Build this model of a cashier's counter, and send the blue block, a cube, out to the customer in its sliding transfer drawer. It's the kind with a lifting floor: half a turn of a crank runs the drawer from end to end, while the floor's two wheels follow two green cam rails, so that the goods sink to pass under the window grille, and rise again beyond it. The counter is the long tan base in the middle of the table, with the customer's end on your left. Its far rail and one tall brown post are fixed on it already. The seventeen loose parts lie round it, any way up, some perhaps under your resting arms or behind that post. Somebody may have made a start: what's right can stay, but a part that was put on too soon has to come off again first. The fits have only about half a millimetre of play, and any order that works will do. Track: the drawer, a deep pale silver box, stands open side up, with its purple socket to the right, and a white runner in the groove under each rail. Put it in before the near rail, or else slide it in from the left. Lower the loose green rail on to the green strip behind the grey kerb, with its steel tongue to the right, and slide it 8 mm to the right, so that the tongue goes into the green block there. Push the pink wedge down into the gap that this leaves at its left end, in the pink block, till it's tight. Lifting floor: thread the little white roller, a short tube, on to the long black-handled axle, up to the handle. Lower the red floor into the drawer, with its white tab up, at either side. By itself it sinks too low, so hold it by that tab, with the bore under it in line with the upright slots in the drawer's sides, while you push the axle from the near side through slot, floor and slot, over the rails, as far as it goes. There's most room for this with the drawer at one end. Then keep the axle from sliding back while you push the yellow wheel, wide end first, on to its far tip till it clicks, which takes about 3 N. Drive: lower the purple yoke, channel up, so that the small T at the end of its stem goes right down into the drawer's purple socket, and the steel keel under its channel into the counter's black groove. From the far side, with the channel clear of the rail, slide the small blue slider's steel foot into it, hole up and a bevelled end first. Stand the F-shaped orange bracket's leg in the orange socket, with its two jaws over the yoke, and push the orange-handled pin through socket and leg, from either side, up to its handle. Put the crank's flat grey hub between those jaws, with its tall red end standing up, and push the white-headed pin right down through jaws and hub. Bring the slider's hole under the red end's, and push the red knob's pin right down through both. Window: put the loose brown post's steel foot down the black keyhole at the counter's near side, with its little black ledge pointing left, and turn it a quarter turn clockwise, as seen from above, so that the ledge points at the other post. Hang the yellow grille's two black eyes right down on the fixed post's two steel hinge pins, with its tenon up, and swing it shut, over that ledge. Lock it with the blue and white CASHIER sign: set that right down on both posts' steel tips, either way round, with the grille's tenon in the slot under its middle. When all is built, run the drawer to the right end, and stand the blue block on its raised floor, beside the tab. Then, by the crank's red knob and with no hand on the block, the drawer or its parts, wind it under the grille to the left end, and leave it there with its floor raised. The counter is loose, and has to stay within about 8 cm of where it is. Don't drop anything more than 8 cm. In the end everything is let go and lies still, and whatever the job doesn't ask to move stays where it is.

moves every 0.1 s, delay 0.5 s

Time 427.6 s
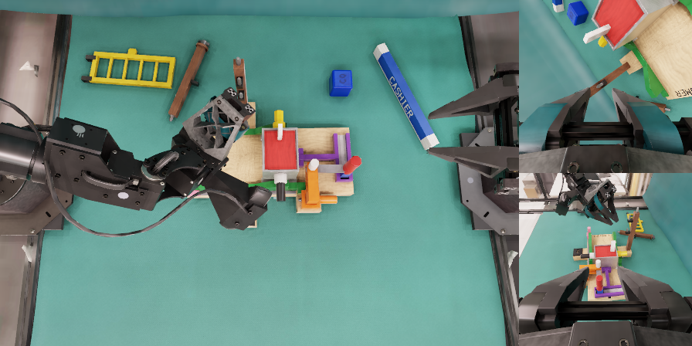C578 R555607288408538506506501600036 L494634301538567564448573456029

L477509519491476482500
L478509519492476482500
L479511519492476483500
L479512520492476483500
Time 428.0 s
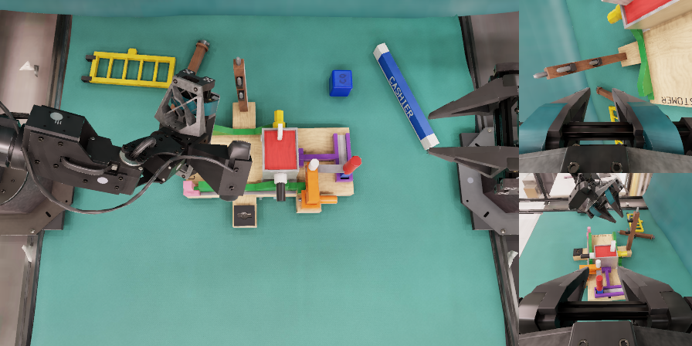C578 R555607288408538506506501600036 L486635307535567566482574435029

L480513520492476483500
L480514520492477483500
L482516521493477483500
L483517521493477483500
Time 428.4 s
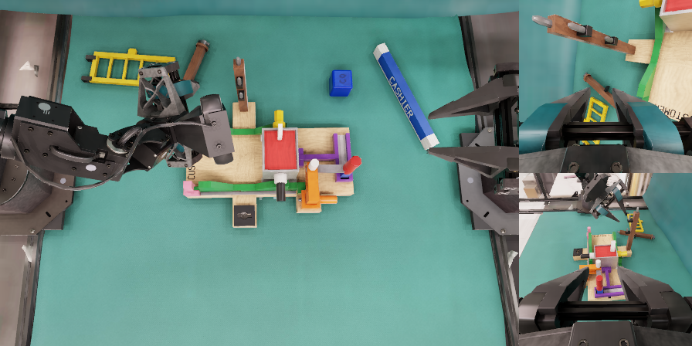C578 R555607288408538506506501600036 L479638313531567567520564426029

L483522523493476485500
L483529524493476486500
L488531528493476485500
L491532532493477484500
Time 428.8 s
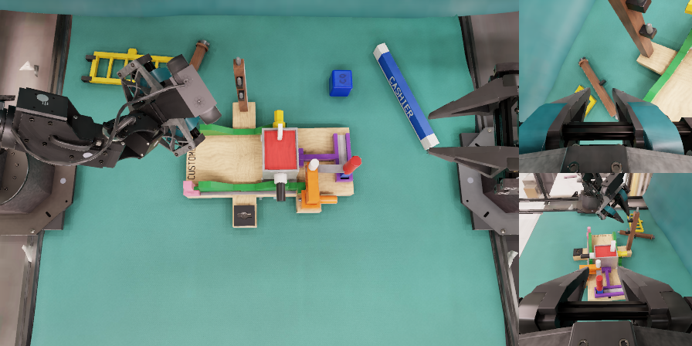C578 R555607288408538506506501600036 L473642320528568568556546431029

L495526535494483486500
L495522536496488488500
L496514524498494494500
L494509512
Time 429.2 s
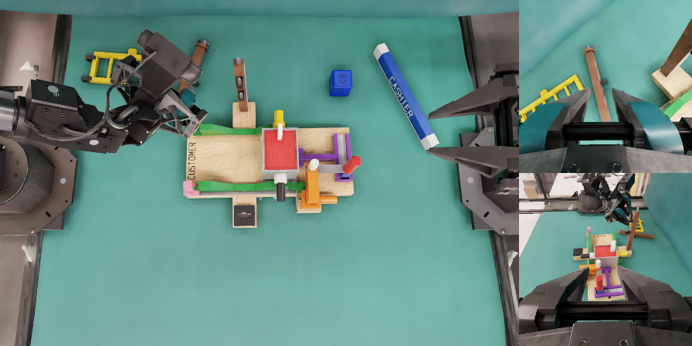C578 R555607288408538506506501600036 L469649327524569568583522448029

L495505503
L495505501501499503500
L495505501501499503500
L495505501501499503500
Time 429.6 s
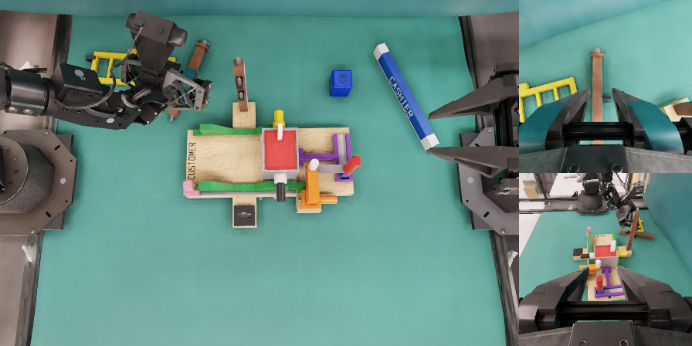C578 R555607288408538506506501600036 L469656338525570567594499466029

L496503501
L497502501
L498501500
hold
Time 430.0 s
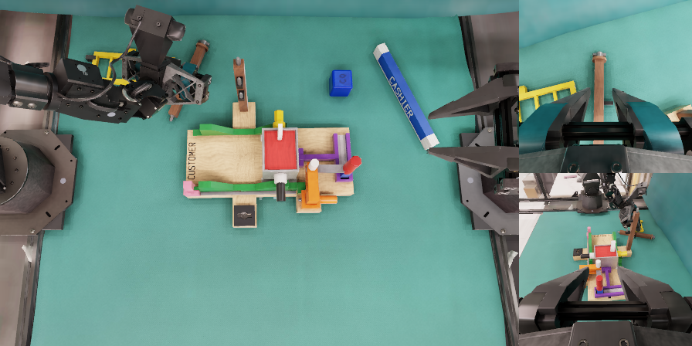C578 R555607288408538506506501600036 L468657340525570567594498467029

hold
hold
hold
L504512506500500502500
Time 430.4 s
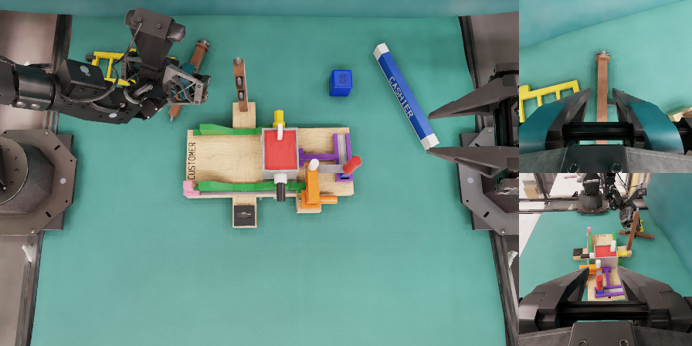C578 R555607288408538506506501600036 L467658341523570568595500468029

L507525513500500504500
L510521518501500501500
L511511522502500498500
L510505520502500497500
L508505517
L506503514
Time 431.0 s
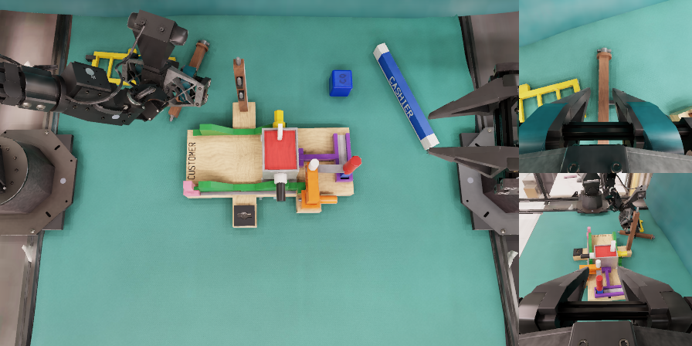C578 R555607288408538506506501600036 L467661341521571568594503467029

L506500514501499497500
L504499512501498497500
L502499510
L501498508
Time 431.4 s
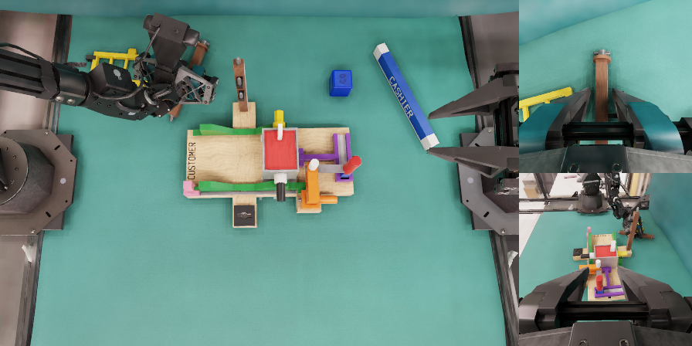C578 R555607288408538506506501600036 L469668346521570568594504466029

L501498506
L499499506
L500498506
L500499504
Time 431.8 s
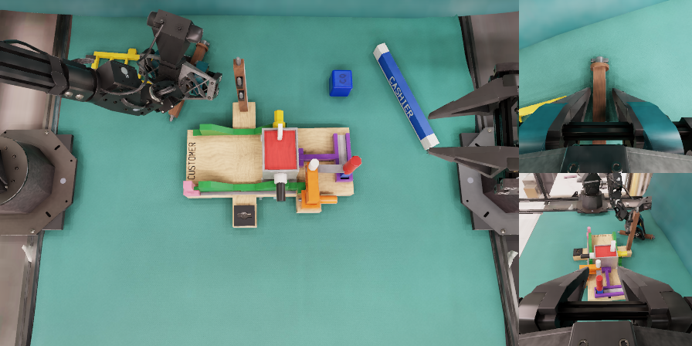C578 R555607288408538506506501600036 L471668348523569569594503466029

L501499503
L501499501
hold
hold
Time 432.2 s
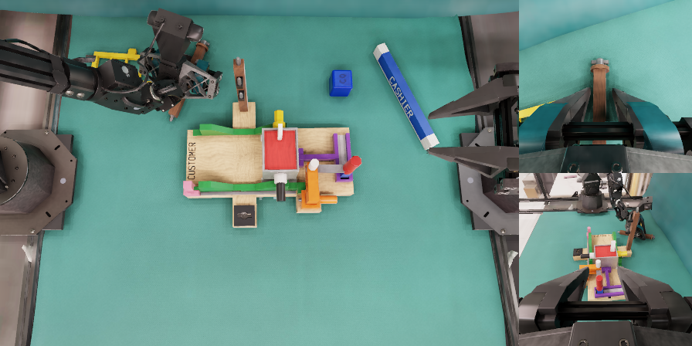C578 R555607288408538506506501600036 L471668349523569569594503466029

L501499500500501500471
L501499500500501500471
L500500500500500500484
L500499501500500500485
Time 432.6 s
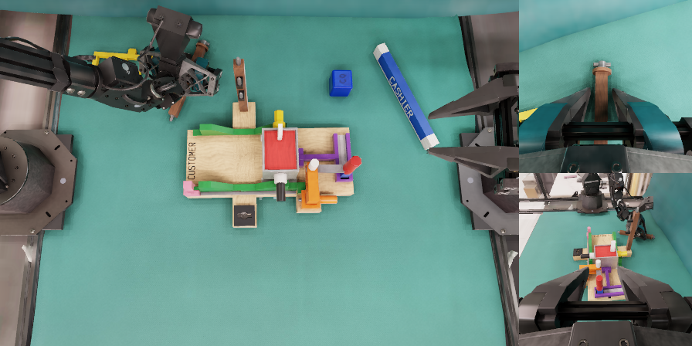C578 R555607288408538506506501600036 L471668350522569569594502467029

L500499500500500500485
hold
L512466506503500495490
L524432512507500489490
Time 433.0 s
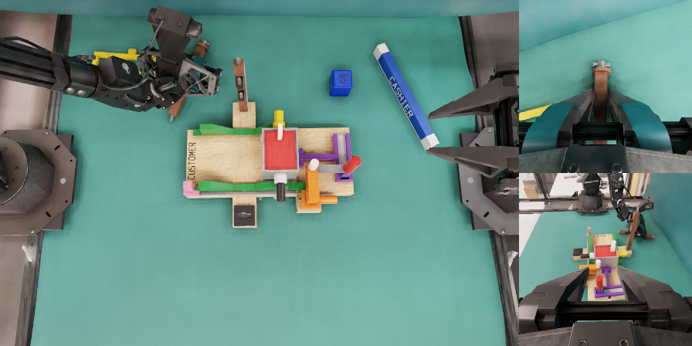C578 R555607288408538506506501600036 L471668350523569569594502467016

L523415514509498489490
L513416512509497494490
L503424502506498501490
L499428493504500504490
L499439480502505509490
L499450471500509513490
L501466462498514518490
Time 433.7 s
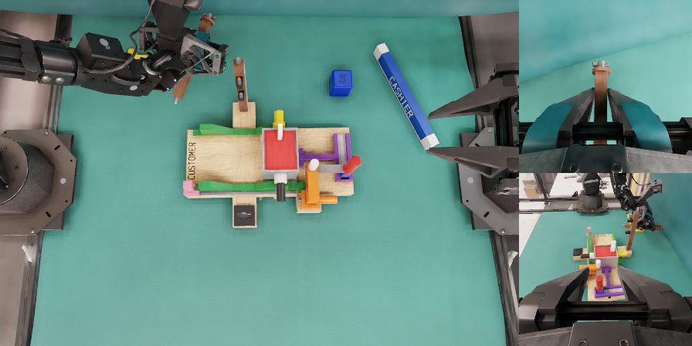C578 R555607288408538506506501600036 L477649354526562574595498468016

L503477457497517522490
L506487456497520523490
L508491456498521523490
L509494459499522522490
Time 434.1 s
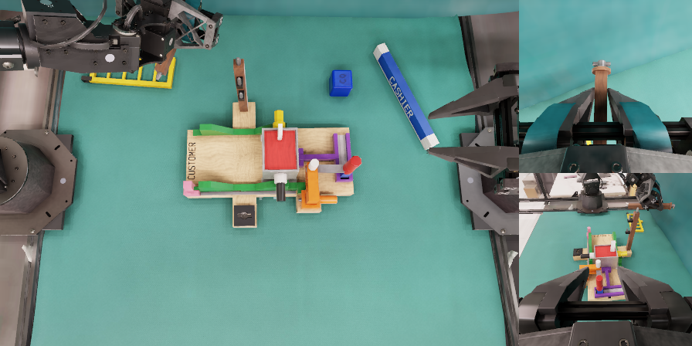C578 R555607288408538506506501600036 L475627352521561577593511466016

L509496460500522521490
L510498462501522521490
L511500463502522521490
L512502464502522521490
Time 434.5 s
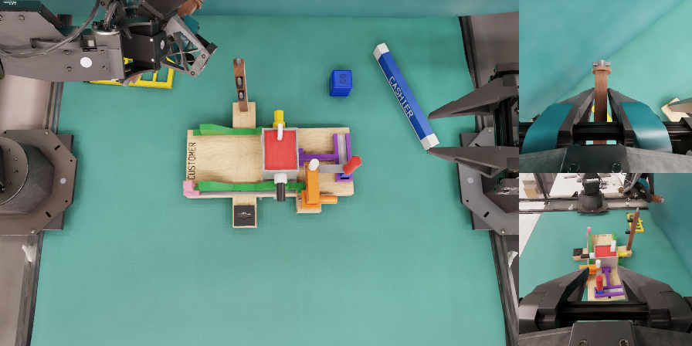C578 R555607288408538506506501600036 L475621339517569570576536446016

L514504464503522522490
L515505465503522522490
L516505466503522521490
L516506466503522520490
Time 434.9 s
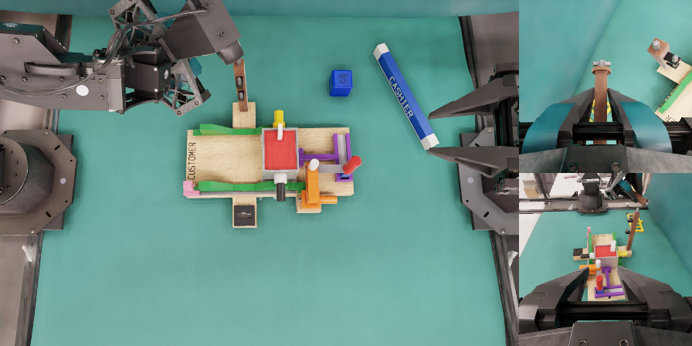C578 R555607288408538506506501600036 L477621325514574566545555429016

L517506466504522520490
L518507465504522521490
L518509465504522521490
L518509464503522520490
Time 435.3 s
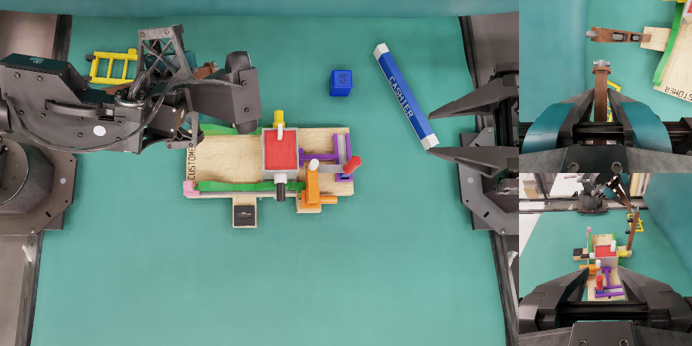C578 R555607288408538506506501600036 L480624314509575565506565424016

L518509464503522520490
L518511463503522520490
L517511463503522520490
L517514462503522520490
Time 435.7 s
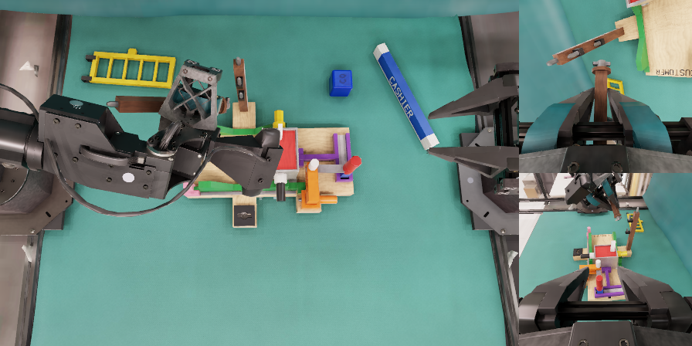C578 R555607288408538506506501600036 L484627303506575566468564430016

L517515462503522520490
L516519461503522521490
L515521461503522521490
L510528463504522522490
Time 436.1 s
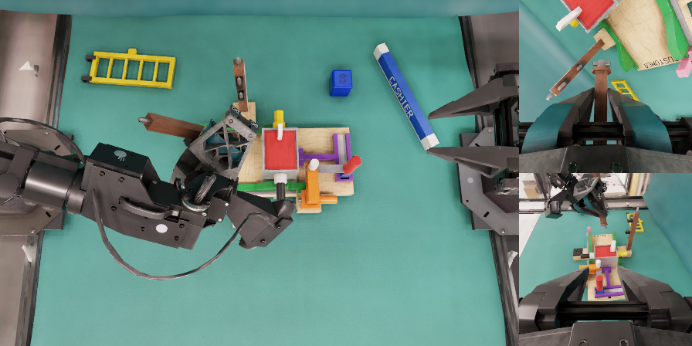C578 R555607288408538506506501600036 L489632291503574567434552446016

L506534463504522524490
L503531469503519519490
L503523473501516513490
L503511483500509506490
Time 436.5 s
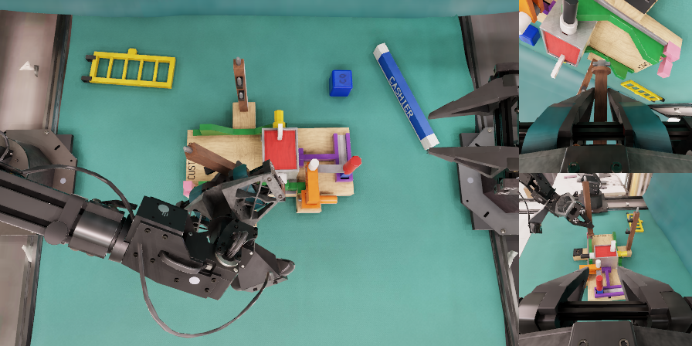C578 R555607288408538506506501600036 L493639279501572569410531469016

L502502490499504502490
L502498493
L501497494
L501497495
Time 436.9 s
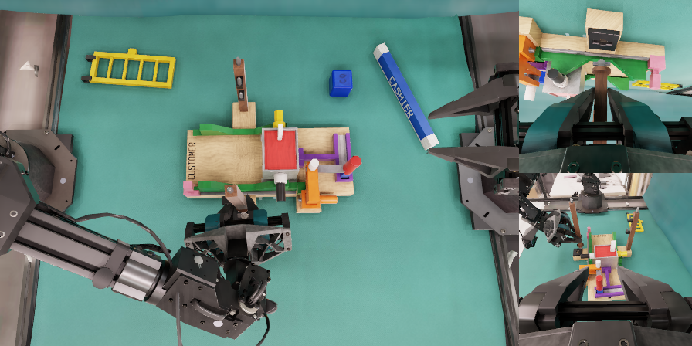C578 R555607288408538506506501600036 L494651269499569572400505493016

L501497496
L501497496
L501497496
L501498498
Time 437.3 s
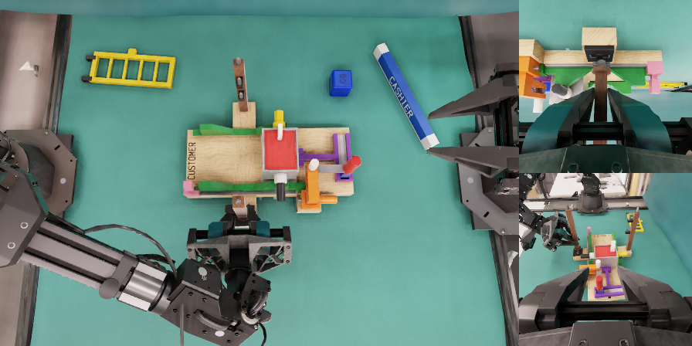C578 R555607288408538506506501600036 L494653267499569572400500498016

hold
hold
hold
L500501502
L499503503
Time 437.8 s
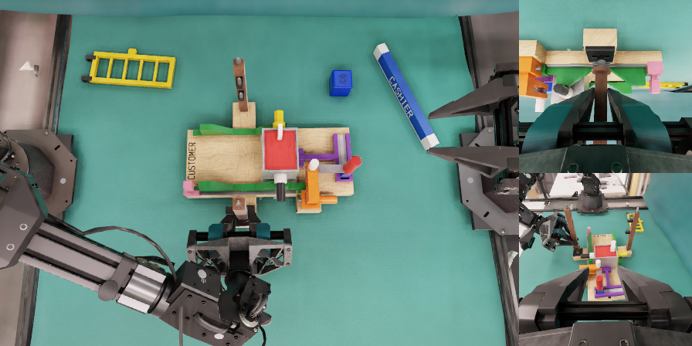C578 R555607288408538506506501600036 L494653266500569572400501499016

L500504503
L499504504500500499490
L499505504
L497504504
L497504504
L497504504
L497504503
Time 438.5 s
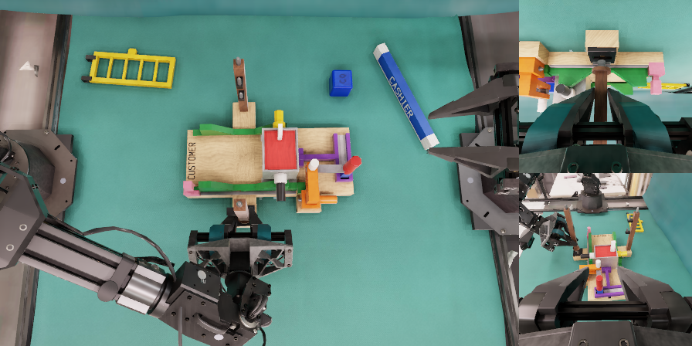C578 R555607288408538506506501600036 L495653266501570571400502500016

L497505503
L497505504
L497506504
L497506504
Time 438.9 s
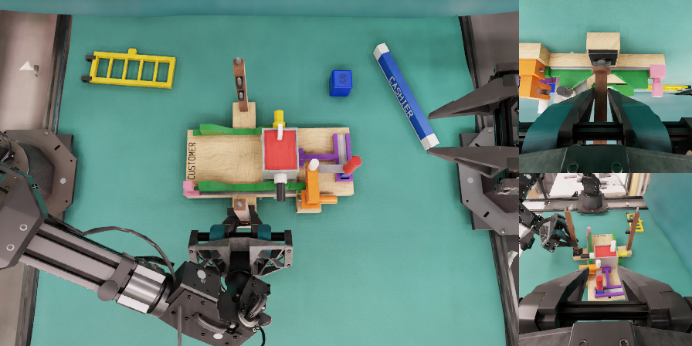C578 R555607288408538506506501600036 L495654266502570571400502500016

L497507504
L496508504
L496507504
L497506504
L497506504
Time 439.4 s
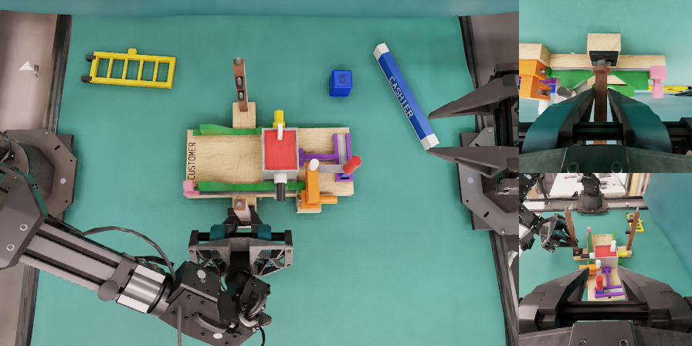C578 R555607288408538506506501600036 L496654266502570571400503500016

L497507503
L497506504
L497506503
L497506503
L497505502
L498505501
L498504502
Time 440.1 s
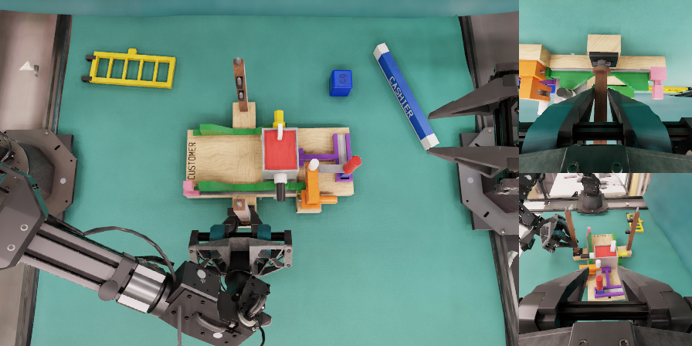C578 R555607288408538506506501600036 L496655266502570571400503500016

L498504501
L498503501
L498505501
L498505502
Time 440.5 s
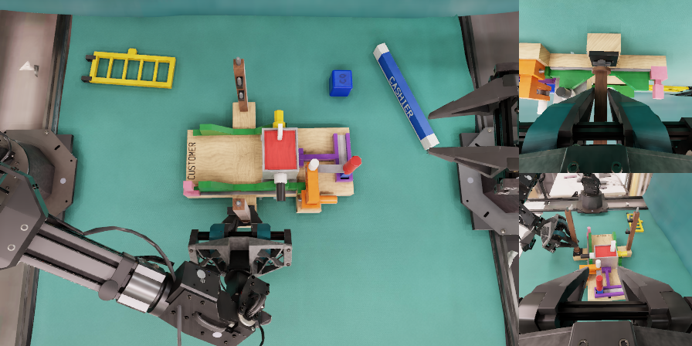C578 R555607288408538506506501600036 L495655266503570572400504500016

L498504501
L498504501
L498504502
L498504501
L498505502
L498504501
L498501501
L497498501
L496497502
L496497502500499502490
L497497502
L498497501
L498498501
L498499501
L498500501
L498500501
L498501501
L498502501
L499502501
L498503501
L498501501
L498500501
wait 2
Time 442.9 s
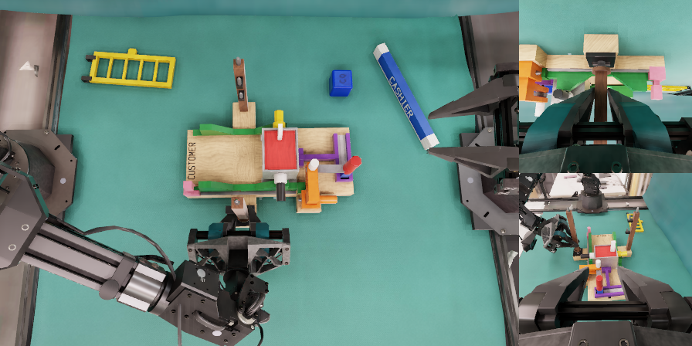C578 R555607288408538506506501600036 L495656267502569572400502500016

L499498501
L498499501
L499498501
hold
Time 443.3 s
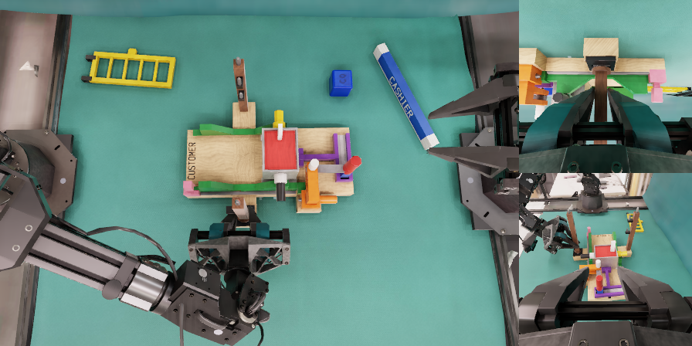C578 R555607288408538506506501600036 L495657267501569572400502500016

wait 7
L499502500
L499505499501500501490
L500504499
L500505499
L499503499
L499503499
L500502498
L499502499
L499502499
L499501499
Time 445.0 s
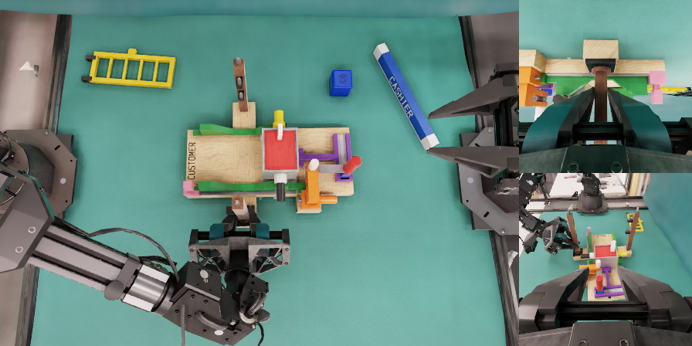C578 R555607288408538506506501600036 L495657267501569572400502500016

L499501498
L499501499
L499502499
hold
L499502499
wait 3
L495496502500511500490
L490491504500522500490
L491491504500530500490
L494492503501531501490
L499492500501532499490
L500492499501533499490
L500494499501533499490
L500496501501532499490
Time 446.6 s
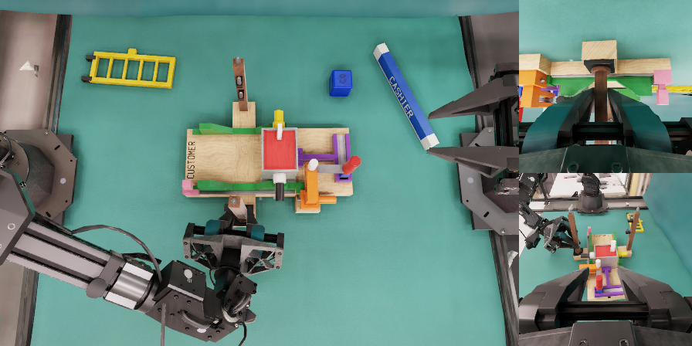C578 R555607288408538506506501600036 L494658267513569571401502516016

L499498501501530500490
L499499500501529500490
L499500500500528500490
L498502500500528501490
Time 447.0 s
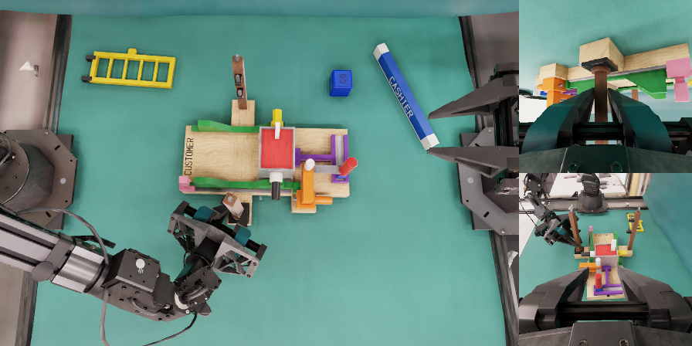C578 R555607288408538506506501600036 L493658268538569561415501552016

L500502498500528501490
L502501497500527500490
L504500496500528500490
L505501496500528500490
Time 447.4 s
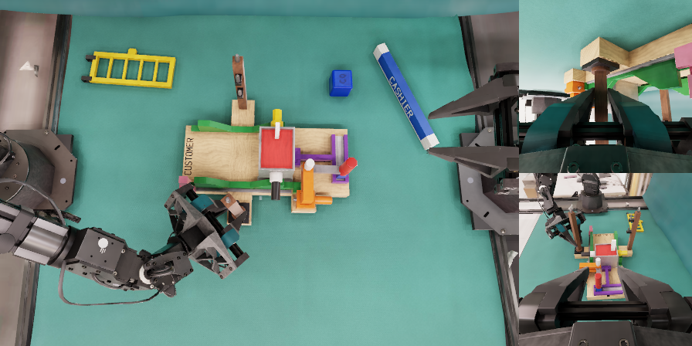C578 R555607288408538506506501600036 L494658267558569544440500580016

L507501495499528499490
L509500494499529499490
L508500494500521500490
L505501495502512501490
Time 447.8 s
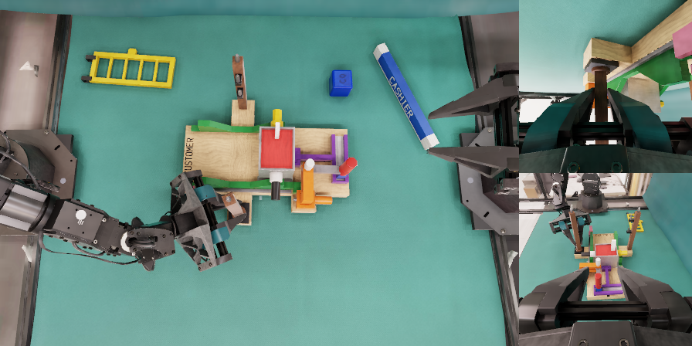C578 R555607288408538506506501600036 L494658267569569523468500595016

L504500495502506500490
L504500496501504500490
L504500496501504500490
L504500495501503500490
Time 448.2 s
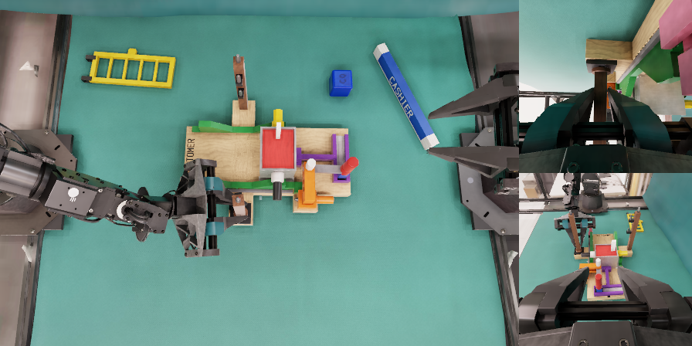C578 R555607288408538506506501600036 L496658266573568500497503600016

L504499496
L504500495
L504500495
L504500496
